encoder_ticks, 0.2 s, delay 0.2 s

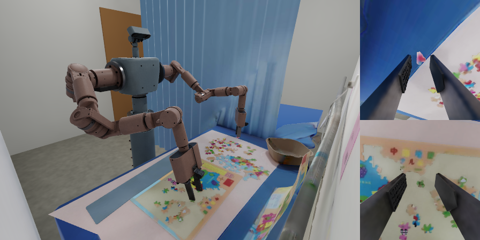R joints -31 69 48 -65 40 89 24, 625 -326 50, 30 0 -95, -1 -100 0, 50. L joints -141 -92 110 -53 -14 102 -43, 588 380 24, 1 0 -100, 43 -90 0, 31. Camera 882 -820 557, -52 78 -34, 83 56 0
1696,2835,2600,1313,2498,3065,2323,50,443,1001,3297,1447,1886,3206,1558,31

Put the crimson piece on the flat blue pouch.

1696,2835,2600,1313,2498,3065,2323,50,445,999,3298,1459,1887,3194,1558,29
